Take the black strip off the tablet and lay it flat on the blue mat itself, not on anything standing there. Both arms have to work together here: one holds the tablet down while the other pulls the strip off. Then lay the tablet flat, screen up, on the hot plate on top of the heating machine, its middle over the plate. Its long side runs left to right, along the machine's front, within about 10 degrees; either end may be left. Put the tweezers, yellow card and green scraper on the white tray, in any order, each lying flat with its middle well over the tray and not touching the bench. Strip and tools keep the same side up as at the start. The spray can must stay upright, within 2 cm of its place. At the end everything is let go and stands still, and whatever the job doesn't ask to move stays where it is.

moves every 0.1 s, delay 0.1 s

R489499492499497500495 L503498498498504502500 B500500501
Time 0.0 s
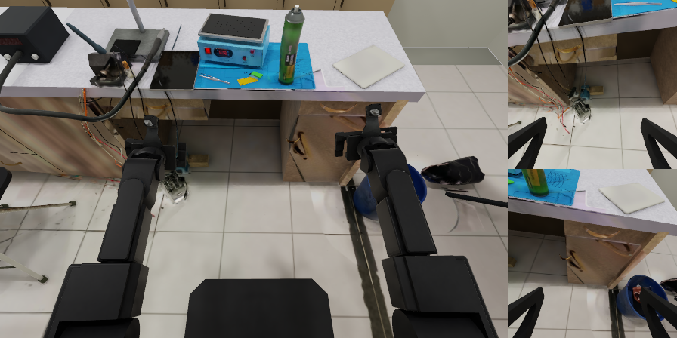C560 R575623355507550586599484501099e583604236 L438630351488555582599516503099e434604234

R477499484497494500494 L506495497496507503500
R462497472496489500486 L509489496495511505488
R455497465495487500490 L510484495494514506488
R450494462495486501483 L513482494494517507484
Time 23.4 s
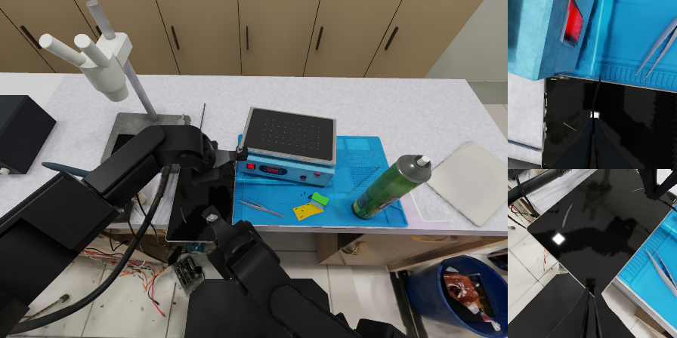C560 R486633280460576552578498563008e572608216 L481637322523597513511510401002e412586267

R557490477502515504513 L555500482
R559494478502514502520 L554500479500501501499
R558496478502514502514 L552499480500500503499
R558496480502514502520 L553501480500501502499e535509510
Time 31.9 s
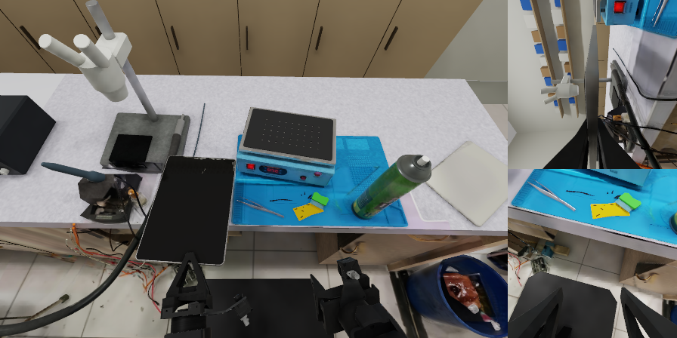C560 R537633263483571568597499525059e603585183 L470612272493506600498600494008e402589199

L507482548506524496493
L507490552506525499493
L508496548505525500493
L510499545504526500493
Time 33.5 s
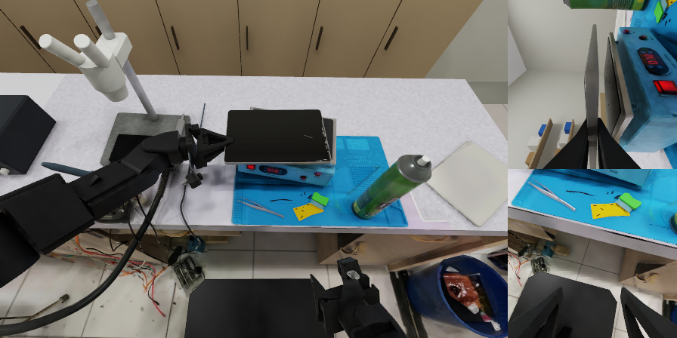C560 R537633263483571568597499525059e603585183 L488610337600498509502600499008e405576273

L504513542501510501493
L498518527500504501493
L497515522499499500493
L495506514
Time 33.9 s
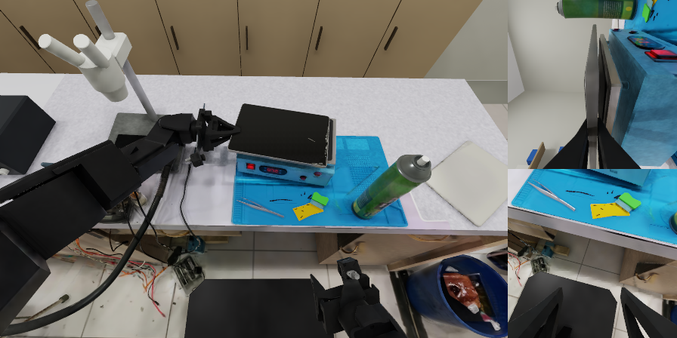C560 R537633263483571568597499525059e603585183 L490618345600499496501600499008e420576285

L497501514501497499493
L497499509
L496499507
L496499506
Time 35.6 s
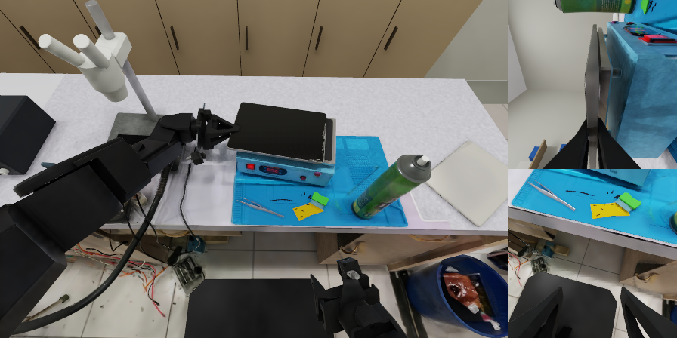C560 R537633263483571568597499525059e603585183 L490618348600498499502600500008e425576287

L500499500500500500517
L500499499501501500515
hold
hold
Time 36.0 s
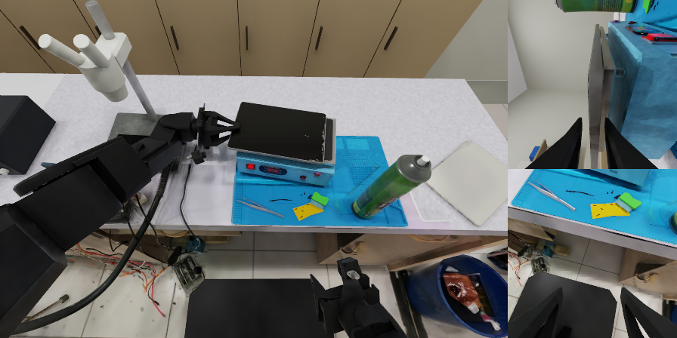C560 R537633263483571568597499525059e603585183 L490617349600497499503600500024e424576287

L499502500
L499502500
L486502499500496501500
L474502498500493502500
L467498487499485504506
L472496478497477505506
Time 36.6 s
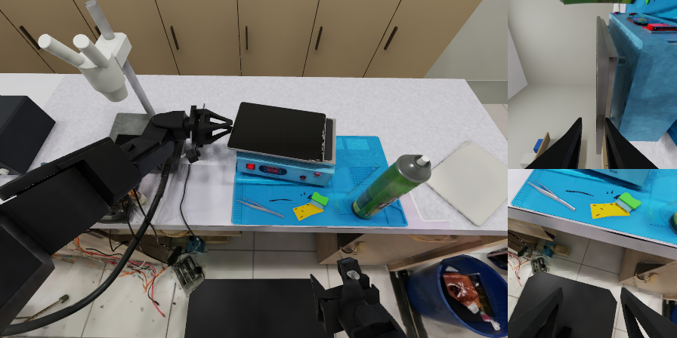C560 R537633263483571568597499525059e603585183 L481617352599502517499600499026e414574282

L501475461496482507500
L530458460494484510500
R504502512501505501500 L531459446497483506500
R508504524501510502500 L517473426499480504500
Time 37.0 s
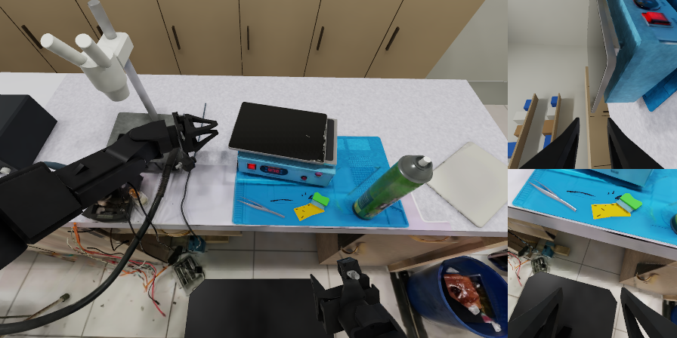C560 R538633263483571568597500524059e601587184 L479609346588513545490599491029e394571265

R512507542502516503500 L495498411499480502500
R514511554503519503500 L485509412499484499500
R513511561503522501500 L484510426500486497500
R510510561501523500500 L482508440502484498500
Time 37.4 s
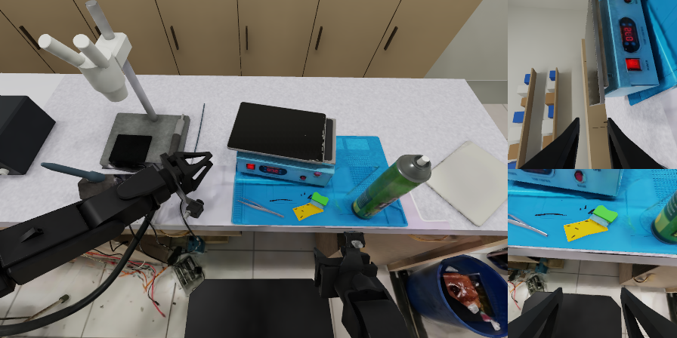C560 R543636280499570572600504498059e591595190 L472612316571515569490599488029e382569245

R503499562502523499500 L480510441500482499500
R500491561502522497500 L481512438498481499500
R497496553502518497500 L486507444498482500500
R497506546501514497500 L489504450498483500500
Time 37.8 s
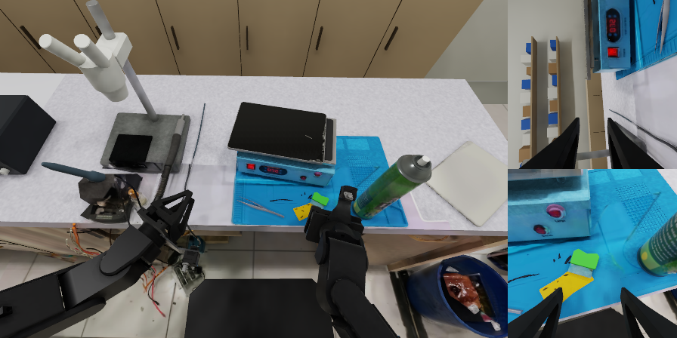C560 R544633303522567571595502468059e573606204 L463617294547516587493599486029e379569229

R501519528499508497500 L493499463498487500500
R502523518499503498500 L496499470497490500500
R502517507 L500496485500495500500
R502508503 L504498493
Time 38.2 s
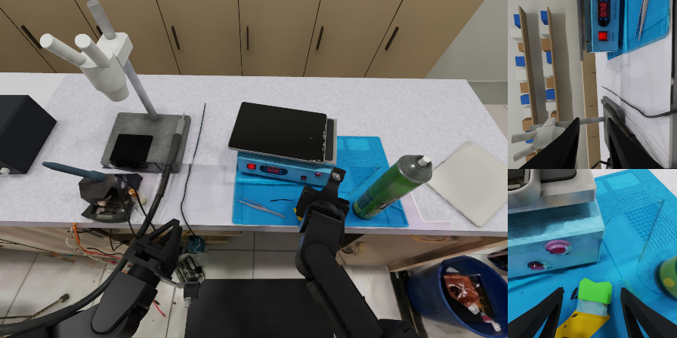C560 R545640309530567568592499461059e566609213 L460617283533518592494598483029e379570221

R500499505 L503498499
R499499505 L502498499
R500499505 L502498499
R499499505 L503498499
R499499504 L502499499
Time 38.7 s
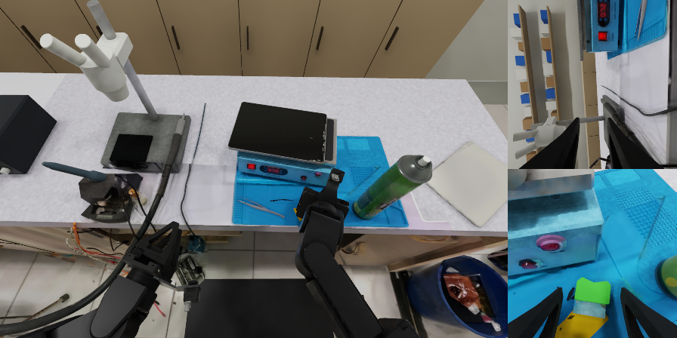C560 R545640310530567568592499461059e565609213 L460616283534518593493598484029e379570220

L502499499
L502500499
hold
hold
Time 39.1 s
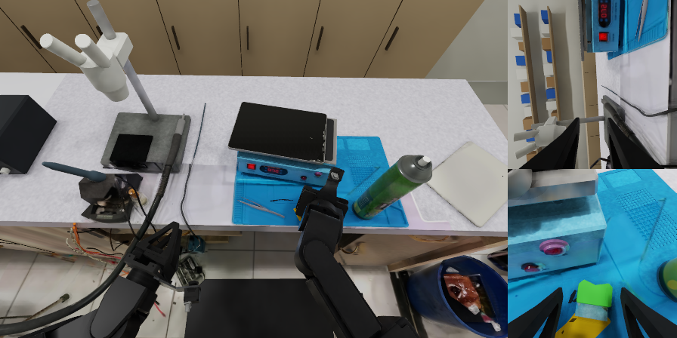C560 R545640311530567568592499461059e565609214 L460616283534518593494598484029e379570220

hold
hold
R502505501500505501500
R504510502500510502500
R502515501499510503500
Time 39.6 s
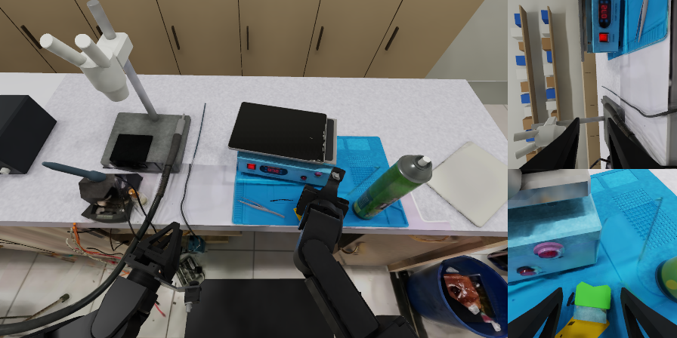C560 R546641311533567567589500455059e563610215 L460616283534518593494598484029e380570220

R501516500498507502500
R502515499498503500500e504501508
R501512500e509500508
R500504502501498498500
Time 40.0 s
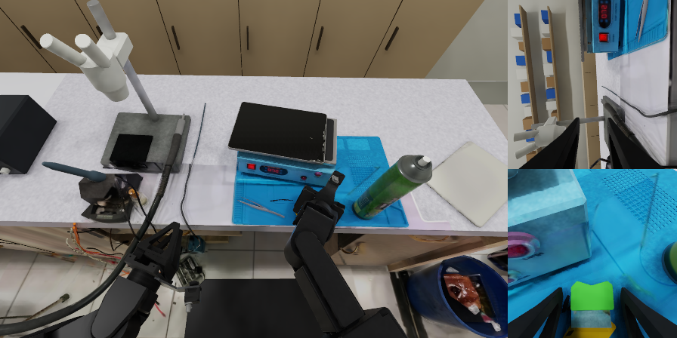C560 R545646312536568563586502448060e559610216 L461616283534518593494598484029e380570220

R502504498
R502504497
R501504497
R501504497
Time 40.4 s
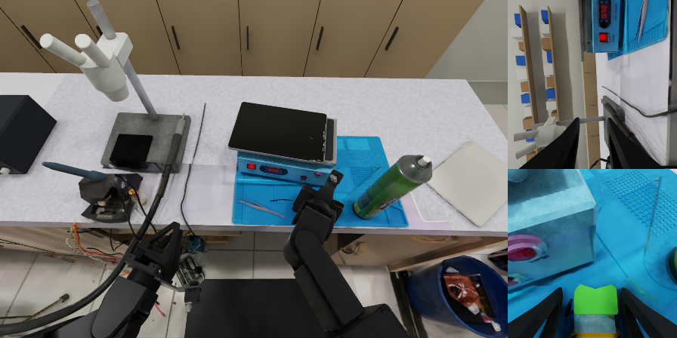C560 R546646312536568564586503448060e560610217 L461616283534518593494598484029e380570220

R501504497
R502504497
R501504497
R501503498
R502503498
R501503498499499500495
R501502499499500500495
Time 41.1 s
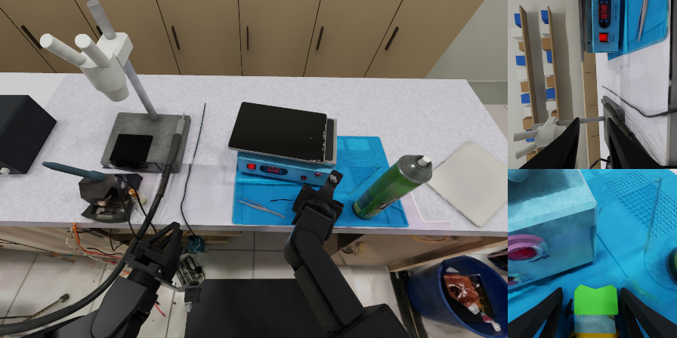C560 R546646312536567564586502449058e560610217 L461616283534518593494598484029e380570220

R501502499499500500490
R500502499499500500490
R499502499499499500490
R498502499499499500490
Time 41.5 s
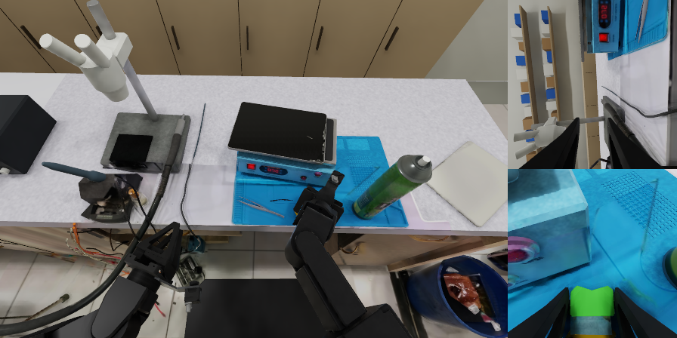C560 R546646312537567564586502449044e561610218 L461616283534518593494598484029e380570220

R498502499499499500490
R498502498499500500490
R498502498499500500495
R498502499499500500495
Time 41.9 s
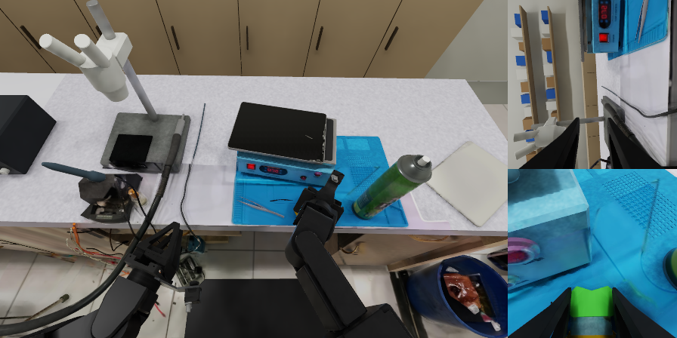C560 R546646312537567564586502449041e561610218 L461616283534518593494598484029e380570220

R498502499499500500495
R499502499500500500505
R499502499
R499502499
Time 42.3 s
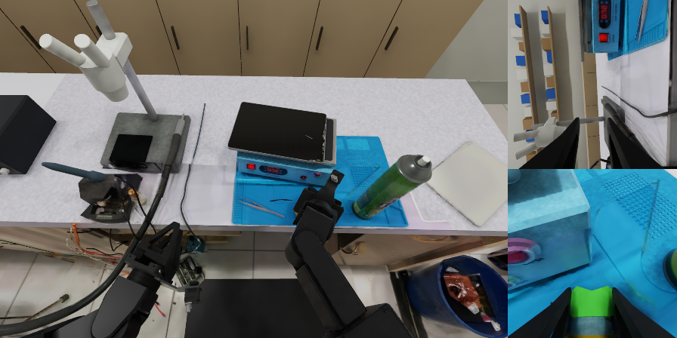C560 R547646312537567564586501449041e561610218 L461616283534518593494598484029e380570220

R500502498
R500502498
R500502498
R499502498
R499489498
R500476499
R505470483503499500500
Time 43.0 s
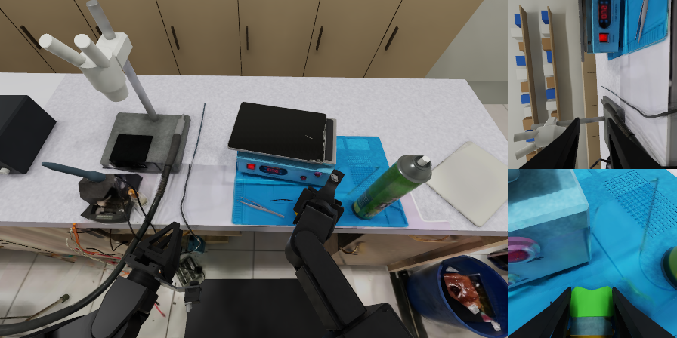C560 R545645310537571561586499449041e563610215 L461616283534518593494598484029e380570220

R515467470507498499500
R524482449506499499500
R525491443506499499500
R534493450505499499500
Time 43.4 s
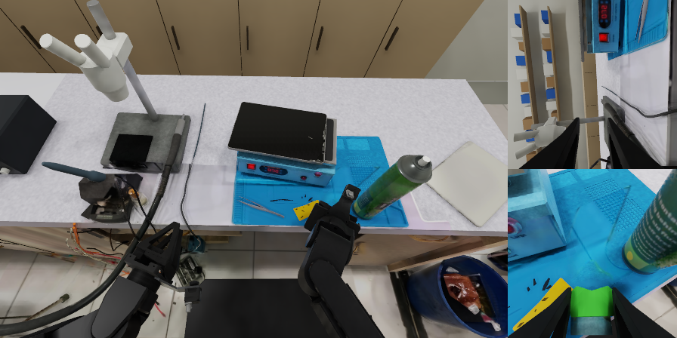C560 R553640294537566566587500451041e571606202 L461616283534518593494598484029e380570220

R544491459504500499500
R559488476503502497500
R564488487502502497500
R566486502502501497500
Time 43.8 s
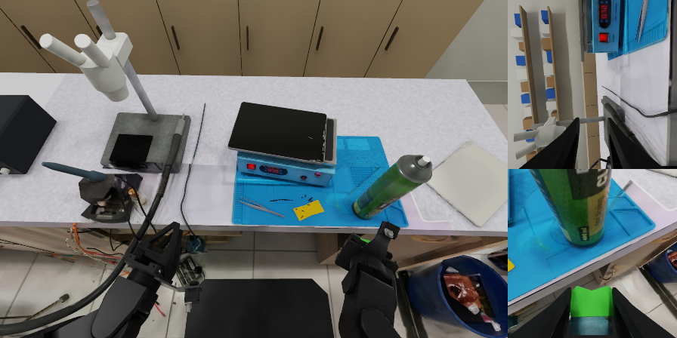C560 R571641281537566565587499451041e585597188 L460616283534518593494598484029e380570220

R567485509502501497500
R564484519503500498500
R563484523502500498500
R562484527
